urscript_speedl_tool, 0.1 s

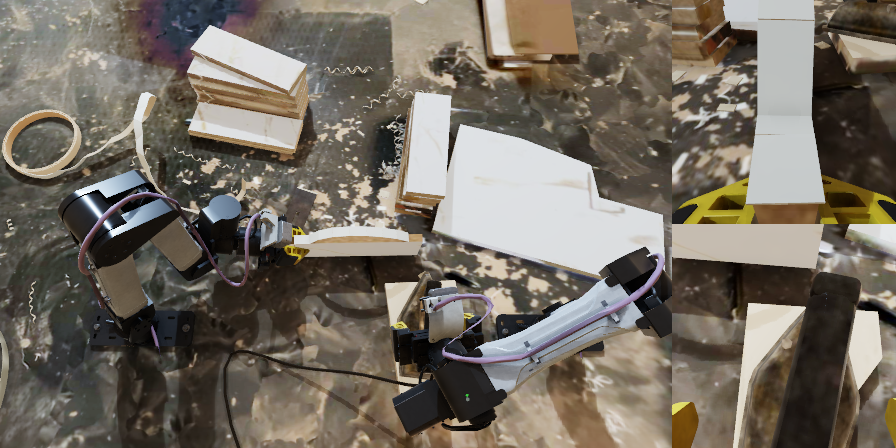R 153 831 166, -12 74 66, 99 2 15, 90. L -75 919 342, 96 29 2, 2 0 -100, 16. Camera 962, -1 92 39, 100 1 0

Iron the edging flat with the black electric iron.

speedl(in_tool([-0.003, 0.003, 0.003, -0.02, -0.02, -0.01]), a=5) # right
rq_move(13) # right
speedl(in_tool([0.000, 0.000, 0.000, 0.00, 0.00, 0.00]), a=5) # left
rq_move(255) # left
